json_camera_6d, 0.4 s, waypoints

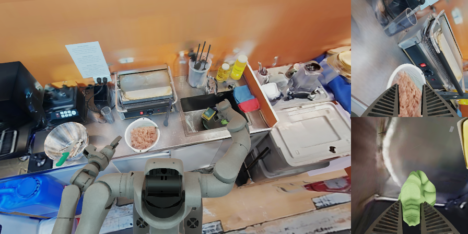R 422 26 1591, 35 28 89, -39 -82 41, 32. L -331 138 1162, 20 -39 90, 49 -75 -44, 42. Camera 1450, 2 -51 -86
{"right": {"position": [0.422, 0.026, 1.591], "rotation": [-0.849, 0.497, 0.178, -0.394, -0.822, 0.412], "gripper": 0.032}, "left": {"position": [-0.331, 0.138, 1.162], "rotation": [-0.849, -0.527, -0.041, 0.489, -0.754, -0.438], "gripper": 0.042}}

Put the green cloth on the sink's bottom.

{"right": {"position": [0.417, 0.036, 1.604], "rotation": [-0.853, 0.495, 0.165, -0.396, -0.821, 0.412], "gripper": 0.028}, "left": {"position": [-0.331, 0.137, 1.162], "rotation": [-0.848, -0.528, -0.041, 0.490, -0.753, -0.439], "gripper": 0.044}}
